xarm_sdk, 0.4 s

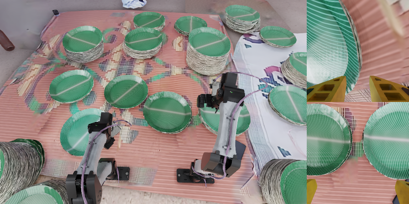R 285 -279 299, 46 1 -89, -3 -100 -2, 94. L 146 273 91, 13 23 -96, -53 -81 -27, 27. Camera -185 -5 982, 57 2 -82, 3 -100 0
right.set_servo_cartesian([284.8, -278.7, 299.1, -178.5, -27.1, -2.1])
right.set_gripper_position(848)
left.set_servo_cartesian([146.3, 273.0, 90.9, -164.6, 1.2, -33.0])
left.set_gripper_position(247)

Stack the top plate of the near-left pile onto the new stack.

right.set_servo_cartesian([284.7, -278.5, 299.1, -178.5, -27.1, -2.1])
right.set_gripper_position(850)
left.set_servo_cartesian([146.6, 274.6, 78.0, -164.5, 1.0, -32.9])
left.set_gripper_position(256)
